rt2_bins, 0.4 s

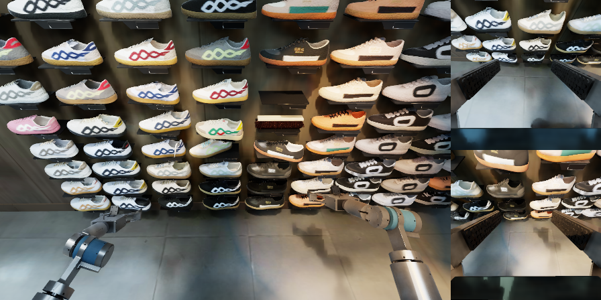R 625 -407 58, 73 0 -68, 0 -100 0, 92. L 568 408 4, 73 3 -69, 4 -100 -1, 93. Base. Camera 51 -1 810, 75 0 -66, 0 -100 0

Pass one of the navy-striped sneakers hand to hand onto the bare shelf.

0 119 128 130 128 127 129 3 118 126 128 129 128 128 0 132 129 128
